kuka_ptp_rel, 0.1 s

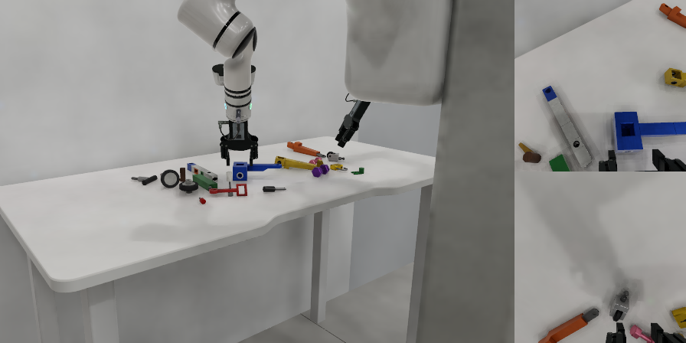R joints 8 114 -73 -90 34 82 118, 364 -278 70, 38 24 -89, -76 64 -16, 37. L joints -30 -107 122 84 -35 -58 -3, 392 77 59, 37 -32 -87, -66 -75 0, 50. Camera -465 763 318, 73 -63 -26, -65 -76 0

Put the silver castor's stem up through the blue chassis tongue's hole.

R: PTP_REL {A1 0.10, A2 0.10, A3 0.62, A4 1.26, A5 0.28, A6 -0.78, A7 1.73}
R: GRIP(35.8)
L: GRIP(49.6)
